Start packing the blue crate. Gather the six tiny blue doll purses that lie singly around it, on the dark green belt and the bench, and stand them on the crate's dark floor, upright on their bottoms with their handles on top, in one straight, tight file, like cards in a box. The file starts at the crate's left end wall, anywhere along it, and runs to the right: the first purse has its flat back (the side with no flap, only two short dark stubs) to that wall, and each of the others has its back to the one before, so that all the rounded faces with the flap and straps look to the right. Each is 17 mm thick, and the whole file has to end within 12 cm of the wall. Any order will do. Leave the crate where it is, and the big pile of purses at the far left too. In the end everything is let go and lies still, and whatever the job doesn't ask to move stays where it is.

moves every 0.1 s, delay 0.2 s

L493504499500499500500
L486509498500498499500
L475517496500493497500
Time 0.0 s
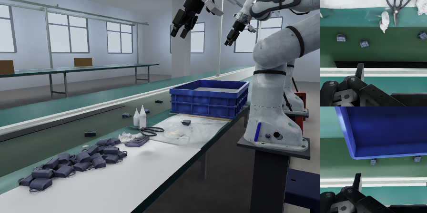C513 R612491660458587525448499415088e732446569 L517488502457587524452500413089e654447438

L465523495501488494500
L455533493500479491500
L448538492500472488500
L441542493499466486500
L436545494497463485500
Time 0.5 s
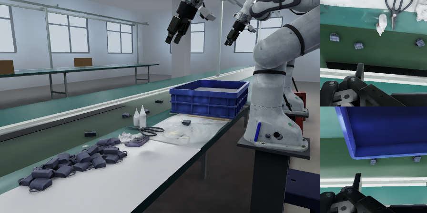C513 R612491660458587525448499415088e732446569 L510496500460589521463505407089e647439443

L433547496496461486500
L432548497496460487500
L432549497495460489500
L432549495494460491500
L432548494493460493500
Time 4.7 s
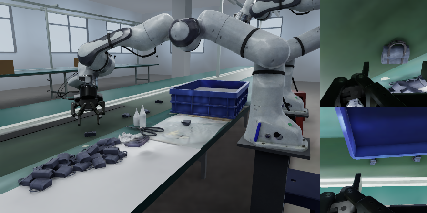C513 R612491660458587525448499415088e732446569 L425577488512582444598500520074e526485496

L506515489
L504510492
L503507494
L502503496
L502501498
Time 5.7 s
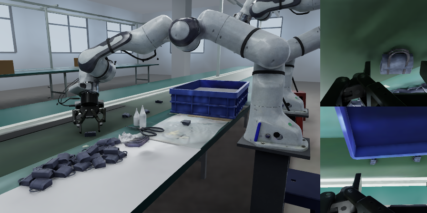C513 R612491660458587525448499415088e732446569 L427584484512581443598500521070e526484495

L504499499
L503499500
hold
hold
L498501501500500500493
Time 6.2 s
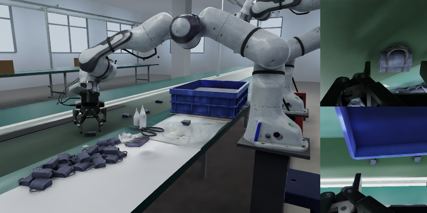C513 R612491660458587525448499415088e732446569 L428583483512582444598500521070e527482495

L498501500500500500493
L497501499499500500494
L497500498
L497500498
L497500499
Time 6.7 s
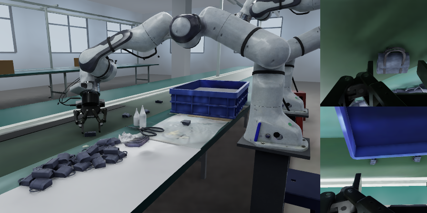C513 R612491660458587525448499415088e732446569 L429583484512582444598499521064e527481495

L498500500
L498501500
L499501500
hold
hold
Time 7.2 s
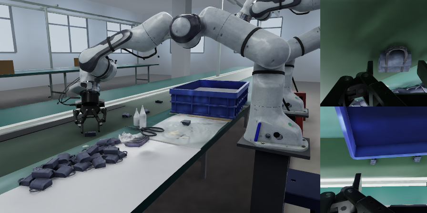C513 R612491660458587525448499415088e732446569 L428583484512582444598500520064e527481495

hold
L500500500500500500460
L500500500500500500460
L500499500500500500460
L500500500500500500460
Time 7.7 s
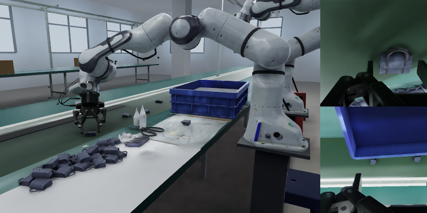C513 R612491660458587525448499415088e732446569 L428584484512582444598500521056e527483495

L502490501500502499460
L504481503501504499460
L509469506501508496460
L514459510501513493460
L525452515501520489490
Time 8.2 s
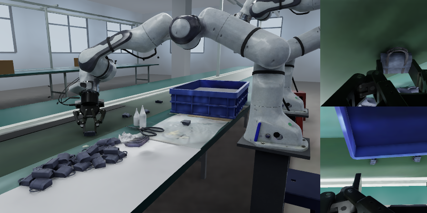C513 R612491660458587525448499415088e732446569 L427582484511582443598500520041e527481495

L534449520501526486490
L546448526500531482490
L554449529500535480490
L561452532499537478490
L565454533498539477490
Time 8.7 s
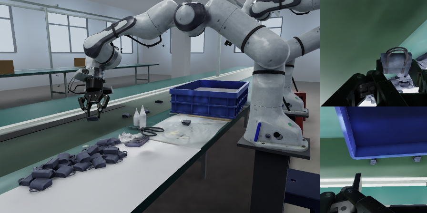C513 R612491660458587525448499415088e732446569 L431566491506581442599487493041e533468496

L568458533498539477490
L569461533497539477490
L570464533496539476490
L569467533495539476490
L569470533495539476490
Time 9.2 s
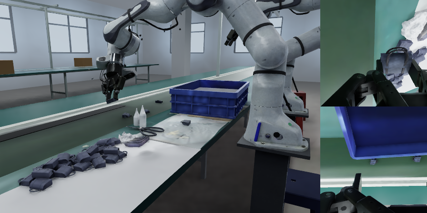C513 R612491660458587525448499415088e732446569 L449551507499579439579462451041e546449499

L568472533494539476490
L568474532493539475490
L567476532492539475490
L566478532492538475490
L565480532491538475490
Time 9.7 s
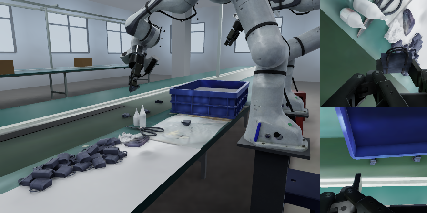C513 R612491660458587525448499415088e732446569 L471540524492576435533441427041e559438500

L565482532490537475490
L564483532490537475490
L564486533489537474490
L564488533488536474490
L564491533487535473490
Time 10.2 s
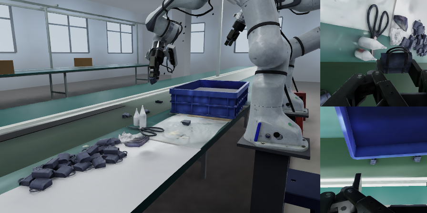C513 R612491660458587525448499415088e732446569 L490533540485573433484431429041e569434501

L564493533487535473490
L563497534486534473490
L562500535486533472490
L561505536485531472490
L559510537484530472490
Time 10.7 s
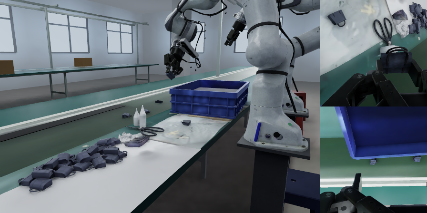C513 R612491660458587525448499415088e732446569 L515529557475567430433436462041e576433507

L555517535484528472490
L552522533484526473490
L547528528484524475490
L542531524485522476490
L535536517485521478490
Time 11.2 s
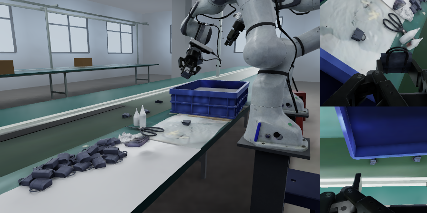C513 R612491660458587525448499415088e732446569 L536532571468563429410457502041e578437515

L529538512485521479490
L520540505486519481490
L514540499487517482490
L508537495489514485490
L504535493491512487490
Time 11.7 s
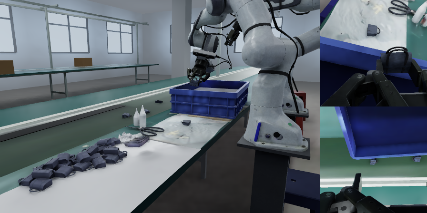C513 R612491660458587525448499415088e732446569 L548545577465559427406482530041e577445524

L502528494494509490490
L502522494496508492490
L502514495498506494490
L502509495499505495490
L502506495499504496490
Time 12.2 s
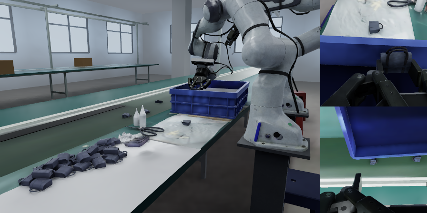C513 R612491660458587525448499415088e732446569 L548554576464556425409495540041e575450528

L502505495499504496490
L502505495499504496490
L502505495499503497490
L502505495500503498490
L501503495
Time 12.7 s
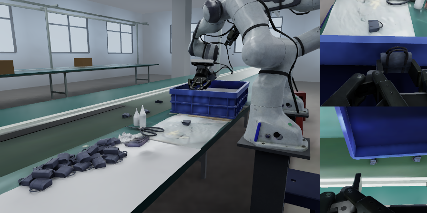C513 R612491660458587525448499415088e732446569 L549555576464556426409498542041e575450528

L500500496
L499497497
L498495499
L499496500
L500498500
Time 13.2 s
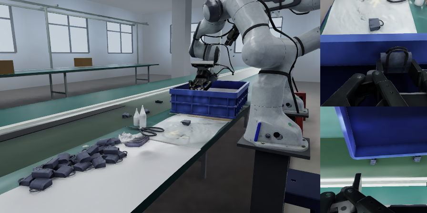C513 R612491660458587525448499415088e732446569 L549557575463557426410500544041e575450528

hold
L502502500
L502502500
L501501501
hold
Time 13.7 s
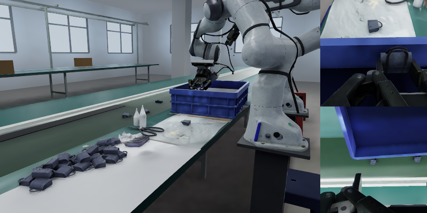C513 R612491660458587525448499415088e732446569 L549556575463557427410499545041e576449527

hold
L501501501
L501501501
L501501501
L501506500
L501510499
L500515498
L500518496499498500490
R491502502 L499517495
R482504503 L499515494
R469509506 L500511495
R458514507 L500507496
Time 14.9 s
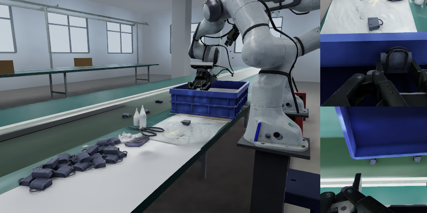C513 R612491660458587525448499415088e732446569 L548559574463557426410500544041e575450528

R446521508 L501505497
R437526509 L501503498
R430529510497500499500 L501503498
R425531511497500499500 L501503498
R423534512496493496500 L501503498
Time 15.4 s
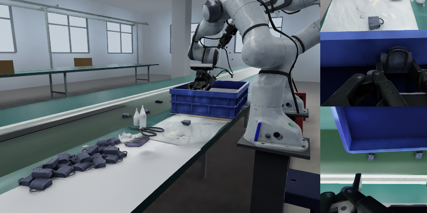C513 R598497663457586527449501414088e722436578 L548561573464557426410501544041e575451528

R422536512495487494500 L501503499
R423537511494477493500 L500502499
R424537513494469493500
R427537515494465494500 L500501500500500500526
R429537515495463495500 L500501500500500499526
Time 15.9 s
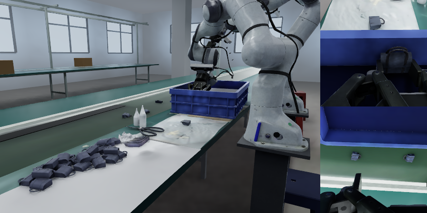C513 R574511664459589517463500407088e698422596 L548562572464556426410499543041e575451528

R431538512495463496500 L500501500500500499526
R432538509495463497500 L500501500500500499521
R431539508495462500500 L501494504502499499509
R430541507495461502500 L503487507503497499500
R430544507495461505500 L505476512506493500500
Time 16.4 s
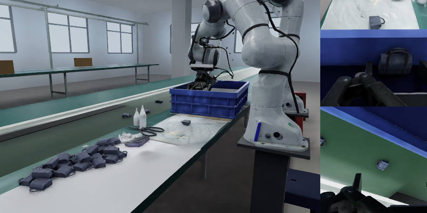C513 R554524667461592493504495400088e670421610 L548562572464556426410499543067e575451528

R431547507494461507500 L507466515509488500500
R433549506493462509500 L509455515512482499500
R434550505492462511500 L509447512514479498500
R436550503491463514500 L503441504514474498500
R437550500490464516500 L499438496514471497500
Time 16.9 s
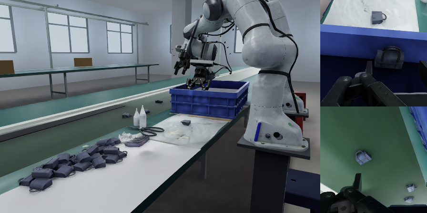C513 R530543666467588467556490418088e637436620 L549556577471563428406494533066e575448525

R442548498490468517500 L488446480513467497500
R446546497490472517500 L480455468513465496500
R454540496492480514500 L473475455511463495500
R460534494494486511500 L471493447509462494500
R468526493496492508500 L474510447507462494500
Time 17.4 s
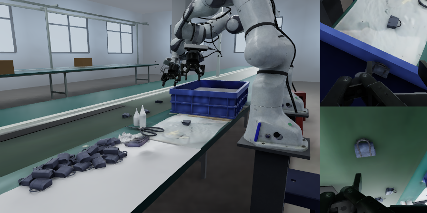C513 R513563664473579446586494449088e618460634 L544538574498576435400493495066e574439514

R473520492496495506500 L478519451505464494500
R480511494497497505500 L483524458502466494500
R484506496497498504500 L487526463501468493500
R489501499497499504500 L488528467499468492500
R491497500497499503500 L488532470498468491500
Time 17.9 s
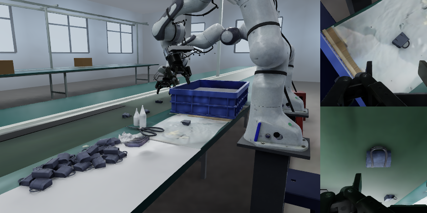C513 R504575660474576441590498457088e612475638 L530543554531578446413501451066e568435502

R493496500497499503500 L486538472495467490500
R494495500497499503500 L486542473493466488500
R494495500497500503500 L487544476491467487500
R495496500497500503500 L486544480490469487500
R496497501498500502500 L489538486491474487500
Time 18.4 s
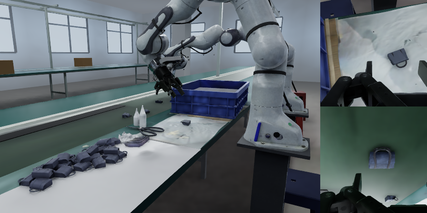C513 R503576660473576441590498457088e612477638 L525554539555572457436503423066e559438499

R497498501 L492532491491479488500
R498499500 L496524496494485491500
L499518499496490493500
L501509503499494496500
L502503505500496497500
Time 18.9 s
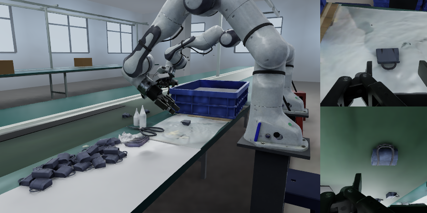C513 R502575661472574439590499457088e612478639 L522573528576558470464499407066e544452499

L501497507501497498500
L499495508501497499500
L499494508501497499500
L499494508501497499500
L499494508
L499494508
L499495506
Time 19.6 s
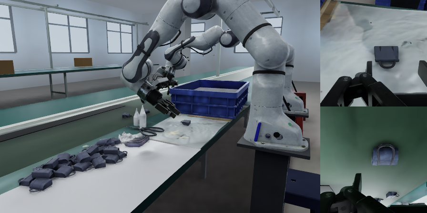C513 R502575660472574439590499457088e612479639 L522576526578556471466498406066e541455499

L500495504
L500497502
L501498501
hold
hold
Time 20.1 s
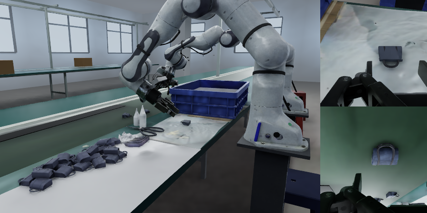C513 R502575660472574439590499457088e612479639 L522575528579556474469499405066e541455499

hold
hold
hold
hold
hold
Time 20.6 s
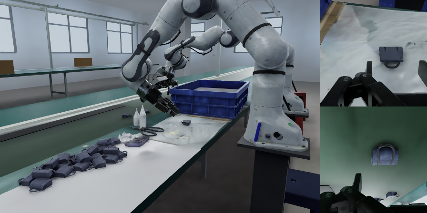C513 R502575660472574439590499457088e612479639 L522575528579556473468499405066e542455500

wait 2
R498506498500500500482 L504504498
R494512496500501500482 L509507496500501500500
R491518493500501500482 L514512494
R489525491 L518516492501502500500
R488527490 L520518492
R487526491500502500500 L520518492501502501500
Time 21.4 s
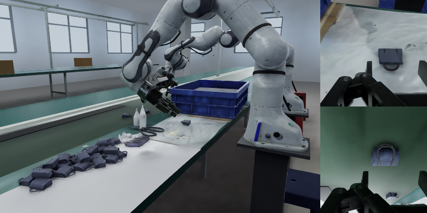C513 R501576659472574439591499458071e611479639 L524576527579555473468498405066e542455500

R488520494 L519516493502502501500
R488514497 L517514493502502502500
R490508500 L515512494502502502500
R490505501 L515511494502502502500
R491504502 L512508496503502502500
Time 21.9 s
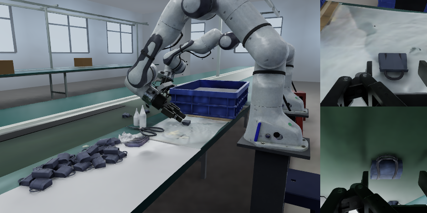C513 R500583655473575440590499457071e610483638 L530581525580554472468498405066e542455500

R491504502 L510506496503502502500
R492504502499502501493 L507503498503502502500
R492504502499502501493 L505501498503502502500
R493505502499502501490 L503500499503502502500
R495504501 L503500499503502502500
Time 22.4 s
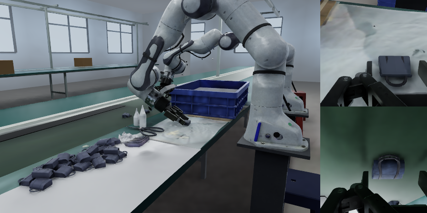C513 R499583655472575440590499457067e610483638 L533584524580553471467498405066e542455500

R497502501499501500460 L503500499503502502500
R499499501499501500460 L503500499503502502500
R500497502499501500460 L503499499502501502494
R501497501499500500460 L503498499501501502494
R502489500499501499460 L502498499501501501460
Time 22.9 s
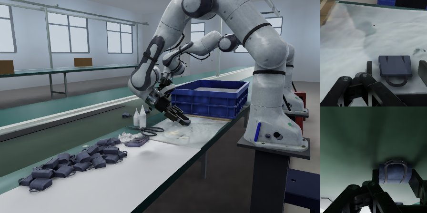C513 R497585656471574440590500456044e609486638 L533584524579554471467499406066e543454500

R503481498499501498460 L500499500500500501460
R504470496497505495460 L499500500500500500460
R506461495496508492490 L499502500500500500460
R510451493493513487490 L498494500500500500460
R514446491491518483490 L498487500501500500460
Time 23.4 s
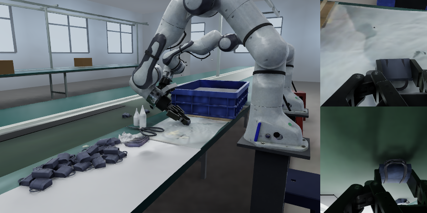C513 R496581657469574440588498452040e610484638 L534583524578556472466499406042e544452500

R521441487489522479490 L496478501506501503460
R527439485487525476490 L496470502510502505460
R533438480486528474490 L494466503517504509490
R537438476486529473490 L494465504522505511490
R543441470486530472490 L492465505526506514490
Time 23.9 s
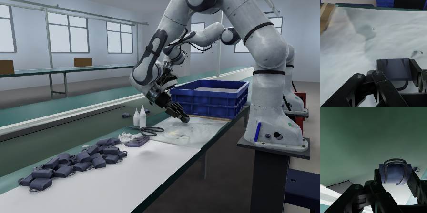C513 R495564656468573439572476434040e612475637 L533580524576559472464502407041e546449499

R547444465486530472490 L490466506529506516490
R552450460486530472490 L486467508531508519490
R557454458485530472490 L482468510532510520490
R560461455485531472490 L477472513532512523490
R563466453485531472490 L473476516532513524490
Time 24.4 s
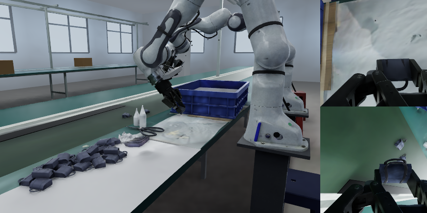C513 R504541646469572438524443422040e621454629 L526568528559580490450526417041e562433489

R564473451486531473490 L470486518530514526490
R565478449486531473490 L468494518529515527490
R565484448486532473490 L471505517526515527490
R566489447486532473490 L473513515524514526490
R566495446486532473490 L479518512520513524490
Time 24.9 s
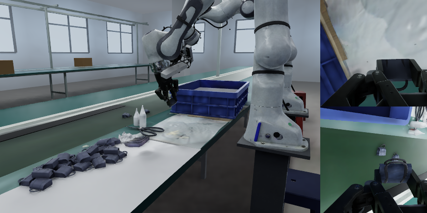C513 R519529631470570435472429435040e635436620 L514562536529594518426534442040e578424482

R565500445486531473490 L483520509518512522490
R563506444486531474490 L487521508514510519490
R561511443486531474490 L488522508512509517490
R557518443486531473490 L489522509511508515490
R554524444486530473490 L489521511511507514490
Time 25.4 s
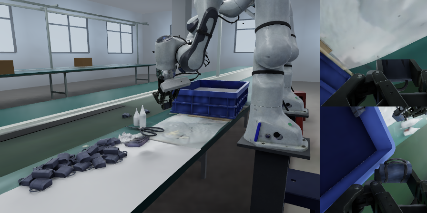C513 R533527615470569434431437465040e649427612 L509568538505592539410521462040e579424482

R548531447487530473490 L489521512510506513490
R543536450487529473490 L488520513509506512490
R535539455488528474490 L486519515508504509490
R530541460488526475490 L484520517507503507490
R523539469490522479490 L484519517506501504490
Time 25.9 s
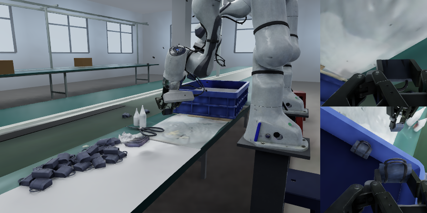C513 R546538593468567433406467511040e657423606 L509575537490587549404504473040e573426485

R517540475491519481490 L484519517505500502490
R512539482494515485490 L484515516505499501490
R509537485496511488490 L484512515504499500490
R509530489498507491490 L484507513504499500490
R508523492499505494490 L484504513504498500490
